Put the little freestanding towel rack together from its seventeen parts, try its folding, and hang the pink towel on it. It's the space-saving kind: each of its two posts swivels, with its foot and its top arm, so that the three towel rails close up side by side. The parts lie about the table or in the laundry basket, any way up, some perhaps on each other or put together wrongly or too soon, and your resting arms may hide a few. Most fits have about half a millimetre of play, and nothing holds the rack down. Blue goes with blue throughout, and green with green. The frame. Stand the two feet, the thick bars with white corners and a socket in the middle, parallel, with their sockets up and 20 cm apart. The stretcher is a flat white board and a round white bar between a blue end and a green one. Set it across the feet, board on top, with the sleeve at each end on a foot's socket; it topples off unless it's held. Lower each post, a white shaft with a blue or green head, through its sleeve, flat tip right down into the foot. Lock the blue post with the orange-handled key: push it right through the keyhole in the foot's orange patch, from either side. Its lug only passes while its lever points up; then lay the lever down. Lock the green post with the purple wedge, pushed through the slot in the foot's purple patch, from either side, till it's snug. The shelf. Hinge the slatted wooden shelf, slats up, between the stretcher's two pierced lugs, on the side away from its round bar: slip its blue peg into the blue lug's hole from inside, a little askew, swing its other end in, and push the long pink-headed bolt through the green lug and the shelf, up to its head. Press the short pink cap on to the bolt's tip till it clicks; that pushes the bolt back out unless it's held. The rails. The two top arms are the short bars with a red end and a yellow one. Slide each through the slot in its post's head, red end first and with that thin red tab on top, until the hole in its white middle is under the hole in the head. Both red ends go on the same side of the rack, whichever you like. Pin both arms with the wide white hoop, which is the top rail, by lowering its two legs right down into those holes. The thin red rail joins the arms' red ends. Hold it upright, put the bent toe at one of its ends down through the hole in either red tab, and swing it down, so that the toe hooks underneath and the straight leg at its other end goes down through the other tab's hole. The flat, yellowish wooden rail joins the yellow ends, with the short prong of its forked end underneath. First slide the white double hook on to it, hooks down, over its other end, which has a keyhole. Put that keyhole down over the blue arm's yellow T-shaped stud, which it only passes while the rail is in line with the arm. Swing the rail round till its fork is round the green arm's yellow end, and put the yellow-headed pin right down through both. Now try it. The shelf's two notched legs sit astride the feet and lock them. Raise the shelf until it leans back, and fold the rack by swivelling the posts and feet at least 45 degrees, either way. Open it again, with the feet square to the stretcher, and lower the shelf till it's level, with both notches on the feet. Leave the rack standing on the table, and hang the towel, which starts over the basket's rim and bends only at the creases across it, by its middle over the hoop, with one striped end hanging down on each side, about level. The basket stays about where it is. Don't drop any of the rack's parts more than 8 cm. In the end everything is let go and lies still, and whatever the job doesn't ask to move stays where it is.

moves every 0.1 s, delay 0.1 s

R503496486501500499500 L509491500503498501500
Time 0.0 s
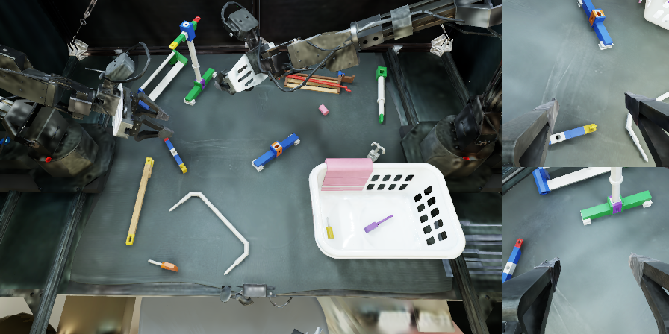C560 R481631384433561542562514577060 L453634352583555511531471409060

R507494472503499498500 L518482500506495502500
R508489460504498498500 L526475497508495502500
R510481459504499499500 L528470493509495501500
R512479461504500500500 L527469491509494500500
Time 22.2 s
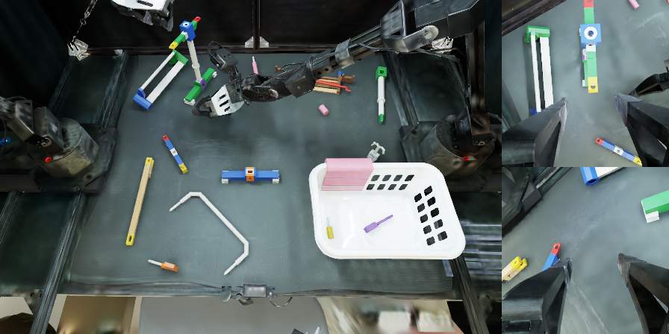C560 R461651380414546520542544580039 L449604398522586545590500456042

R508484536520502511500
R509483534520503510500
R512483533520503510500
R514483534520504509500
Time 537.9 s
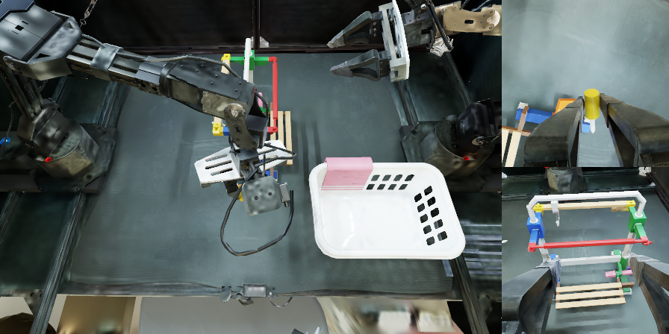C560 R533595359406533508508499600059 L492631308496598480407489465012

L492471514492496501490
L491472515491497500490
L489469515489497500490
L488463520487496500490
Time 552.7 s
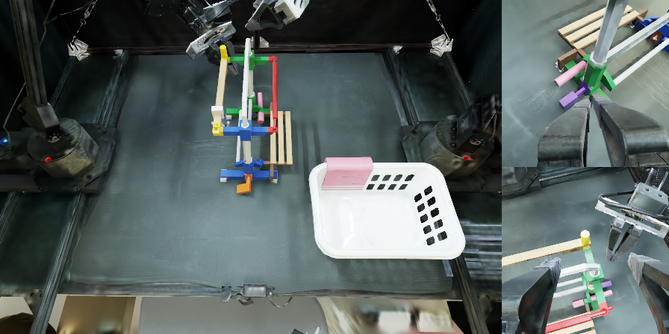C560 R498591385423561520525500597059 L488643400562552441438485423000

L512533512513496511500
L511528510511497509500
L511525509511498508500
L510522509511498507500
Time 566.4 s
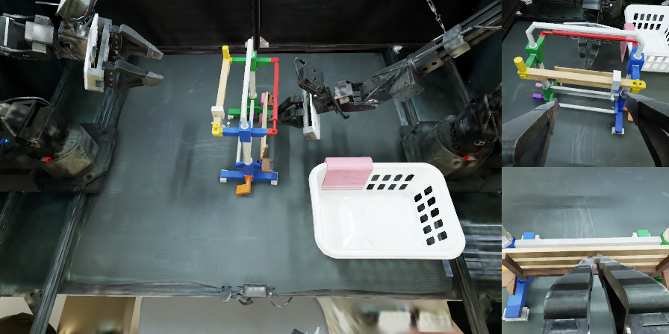C560 R506642361408539506506498600000 L458596356592536512515497401059

R483496499
R483496499
R487496499
R487497499
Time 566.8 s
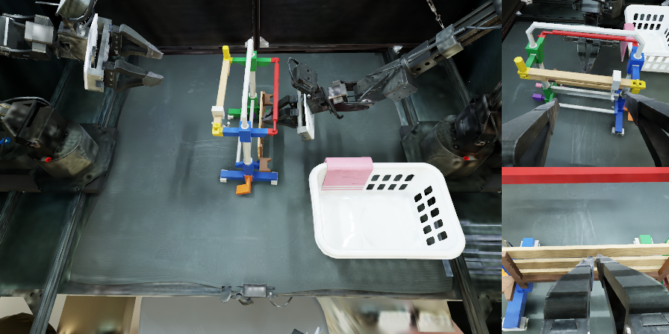C560 R503642361408540506506498600000 L458596356592536512515497401059

R486497499
R484497499
R485498499
R488496499
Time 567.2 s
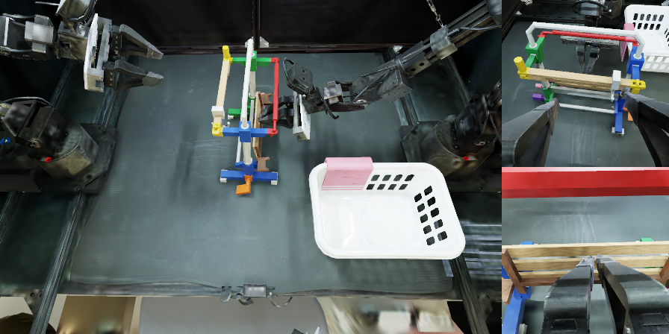C560 R501642361408540506506499600000 L458596356592536512515497401059

R491496498
R492496498
R492496498
R493496499
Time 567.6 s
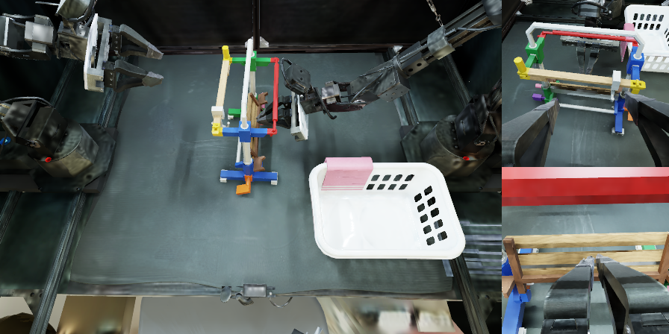C560 R500642361408540506506499600000 L458596356592536512515497401059

R493496499
R495497499
R496497499
R498498500
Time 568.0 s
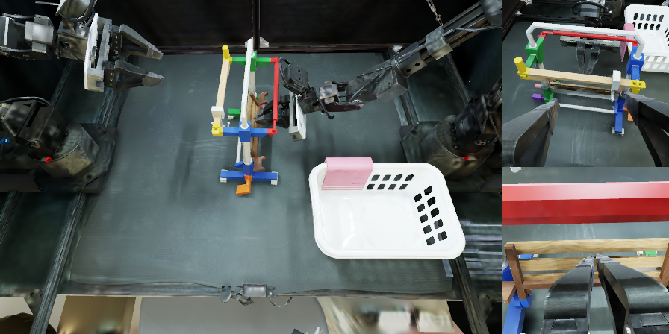C560 R499642361408539506506499600000 L458596356592536512515497401059

hold
hold
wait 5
R507499499 L506511492500504501487
R514501499 L512523484500508503487
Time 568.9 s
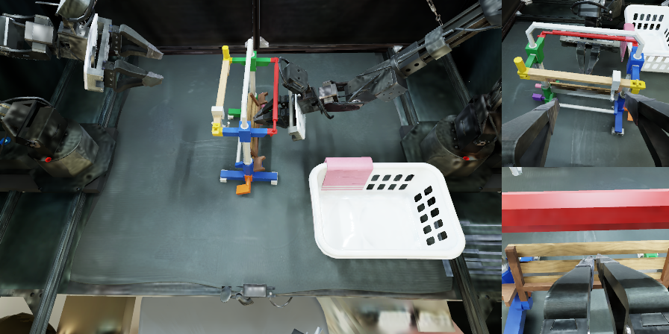C560 R498641361408538506506499600000 L458596355593536512514496401057

R521501499 L516533478500510504492
R517501500 L511527484500507504500
R520503504 L509529484500507504500
R524505507 L510534482500508504500
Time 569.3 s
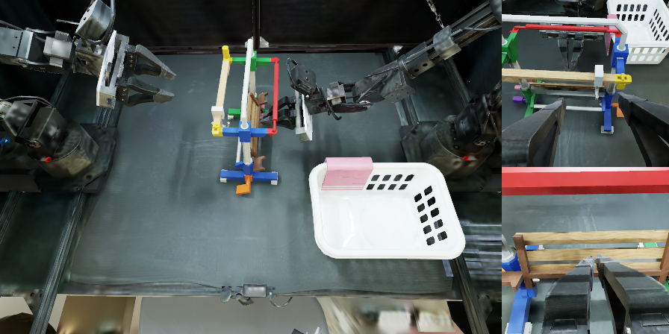C560 R503641360408538505505499600000 L463603349592538503505496400047

R528506510500502498500 L511539479499509505500
R522505509 L507530485499506504500
R519510516501501497540 L504530487499505503500
R518515524501501496540 L503535485500506503500
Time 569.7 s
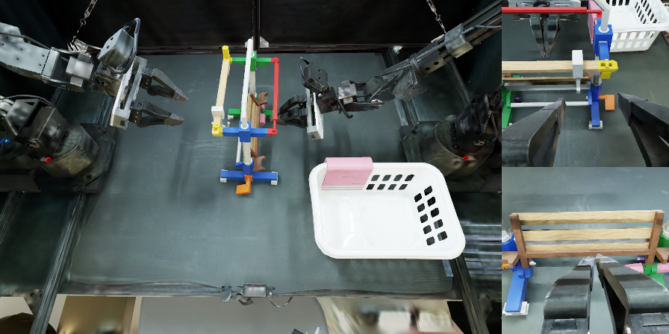C560 R509642362408539505505499600005 L467613343591542495496495400047

R519520531501502495536 L504541483500507503500
R516519523500502495516 L502530487500505503500
R517520521500501494505 L500531491500502503500
R520522522499500493500 L498536491500502503500
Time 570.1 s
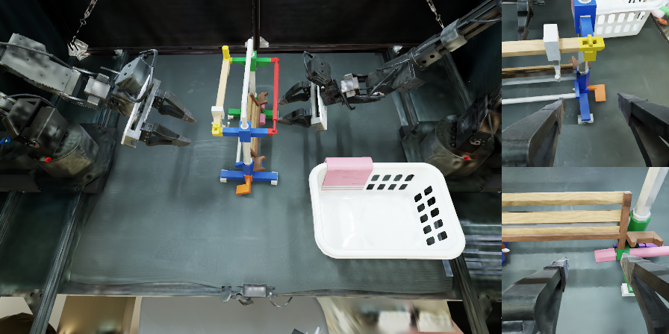C560 R513646370409542507506497600046 L469624339589545487488495401047

R524526527499501492500 L498544490499501503500
R519520521499501494500 L498531494
R520520517499500494500 L497532498500499502500
R523522517498500493500 L496537501501498503500
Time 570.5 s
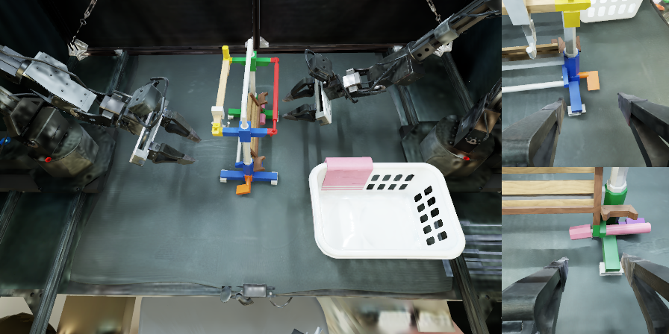C560 R518652378412547506505497600046 L469636335587547485486495401047

R526524522497501493500 L496541502502498503500
R522519517498501494500 L495532502502498502500
R514512508499501496500 L496525504502497501500
R507507501 L497523506502497501500
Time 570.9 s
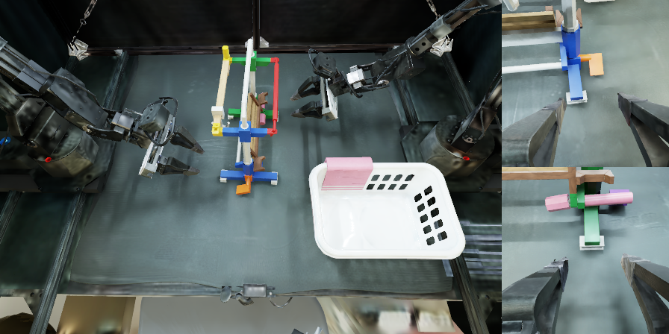C560 R524657384415552505505499600046 L469647335586549488488496401047

R505506499 L497521507502497501500
R505505500 L496518506502497501500
R505505500 L496515505502497501500
R505505500 L495513504502498502500
